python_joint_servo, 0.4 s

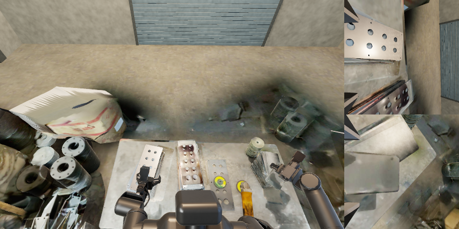R joints 49 -72 -53 -105 -137 40 -68, 359 -571 215, 32 -29 -90, -69 -72 -2, 99. L joints 22 11 11 -160 24 80 5, 353 223 177, 79 -13 -60, -15 -99 2, 107. Camera -83 76 1264, 65 2 -76, 2 -100 0
right.servo_j([0.850, -1.263, -0.921, -1.839, -2.393, 0.694, -1.179])
right.gripper.move(0.099)
left.servo_j([0.381, 0.196, 0.192, -2.798, 0.427, 1.402, 0.079])
left.gripper.move(0.107)

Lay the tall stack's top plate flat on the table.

right.servo_j([0.864, -1.316, -0.846, -1.766, -2.343, 0.652, -1.079])
